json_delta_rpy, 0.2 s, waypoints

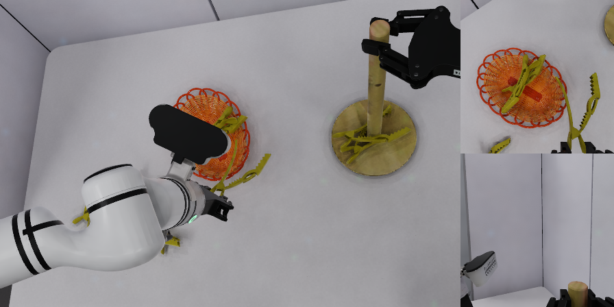R 467 -46 322, 39 91 -9, 92 -40 0, 22. L 350 195 100, 28 -1 -96, -50 -85 -14, 23. Camera 144 -12 863, 33 22 -92, 2 -97 -22

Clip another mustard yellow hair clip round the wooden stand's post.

{"right": {"rotation": {"roll": 0.0, "pitch": 0.0, "yaw": -0.1}, "grip": 0.00}, "left": {"position": {"x": 5.6, "y": -25.4, "z": -5.4}, "rotation": {"roll": -3.5, "pitch": 0.8, "yaw": -8.0}, "grip": 0.15}}
